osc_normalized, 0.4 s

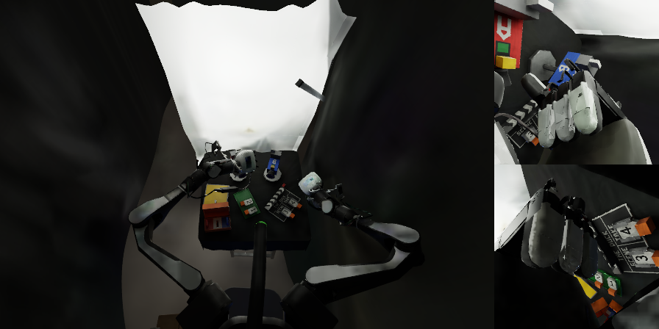R 424 -270 91, 0 1 -100, -92 -40 0, 97, tips 26 133 65, 32 7 74, 21 72 4, 37 72 -9, 51 70 -22. L 524 73 179, 11 12 -99, 30 -95 -8, 25, tips 27 -98 81, 26 -47 83, 14 -73 20, 29 -74 7, 44 -78 -6. Camera -118 18 1182, 54 2 -84, 1 -100 -1

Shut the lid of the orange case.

[0.000, 0.000, 0.000, 0.000, 0.000, 0.000, -1.00, 0.000, 0.000, 0.000, 0.000, 0.000, 0.000, 0.000, 0.000, 0.000, 0.000, 0.000, 0.000, 0.000, 0.000, 0.000, -0.242, 0.187, -0.171, -0.138, 0.437, -0.070, 0.37, 0.000, 0.000, 0.000, 0.000, 0.000, 0.000, 0.000, 0.000, 0.000, 0.000, 0.000, 0.000, 0.000, 0.000, 0.000]
